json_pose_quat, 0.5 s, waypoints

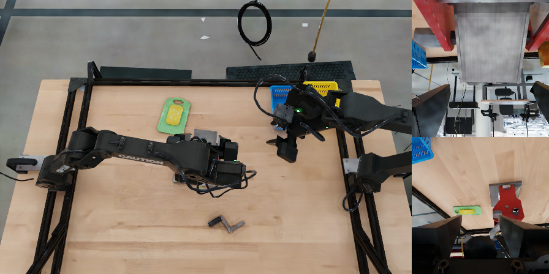R 90 -170 191, 15 56 -82, -96 26 0, 55. L 80 15 184, 76 -9 -64, 10 99 -1, 75. Camera -297 2 1028, 41 1 -91, 1 -100 -1
{"right": {"position": [0.090, -0.170, 0.191], "rotation": [0.242, -0.578, 0.758, 0.182], "gripper": 0.055}, "left": {"position": [0.080, 0.015, 0.184], "rotation": [0.421, 0.044, 0.906, -0.029], "gripper": 0.075}}

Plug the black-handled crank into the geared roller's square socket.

{"right": {"rotation": [0.242, -0.578, 0.757, 0.183], "gripper": 0.056}, "left": {"position": [0.076, 0.016, 0.200], "rotation": [0.422, 0.045, 0.905, -0.027], "gripper": 0.076}}
